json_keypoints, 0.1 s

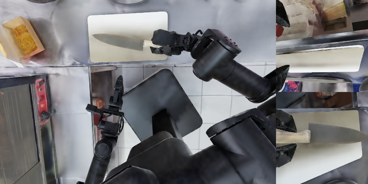R 316 -228 89, 39 40 -83, 73 -69 1, 26. L 265 -13 41, 60 -59 -54, 39 -38 84, 82. Camera 249 -161 868, -10 14 -98, -55 -83 -6
{"right": {"points": [269.0, -275.7, 188.1, 299.4, -211.8, 88.6, 332.7, -243.4, 89.0]}, "left": {"points": [192.7, 57.3, 106.3, 284.5, -32.6, 84.1, 245.1, 5.8, -1.4]}}

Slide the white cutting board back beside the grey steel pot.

{"right": {"points": [278.4, -265.2, 151.8, 317.5, -209.6, 52.4, 332.0, -223.4, 52.4]}, "left": {"points": [192.7, 57.2, 106.3, 284.3, -32.4, 83.7, 245.4, 5.6, -0.9]}}
